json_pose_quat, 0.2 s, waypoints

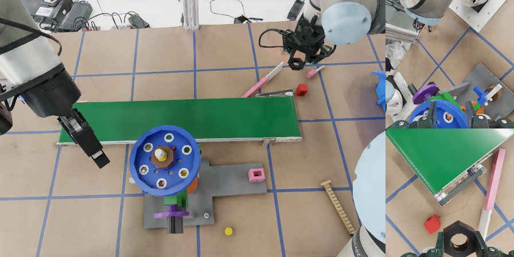R 671 -327 173, -2 -2 -100, 60 80 -3, 38. L 323 170 375, -49 -27 -83, 59 59 -55, 38. Camera 179 -22 807, 41 3 -91, -2 -100 -5
{"right": {"position": [0.671, -0.327, 0.173], "rotation": [0.007, -0.319, -0.948, 0.011], "gripper": 0.038}, "left": {"position": [0.323, 0.170, 0.375], "rotation": [0.180, -0.387, -0.874, 0.233], "gripper": 0.038}}

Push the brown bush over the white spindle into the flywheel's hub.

{"right": {"position": [0.643, -0.234, 0.240], "rotation": [0.008, -0.142, -0.990, 0.018], "gripper": 0.000}, "left": {"position": [0.332, 0.193, 0.342], "rotation": [0.224, -0.342, -0.801, 0.437]}}
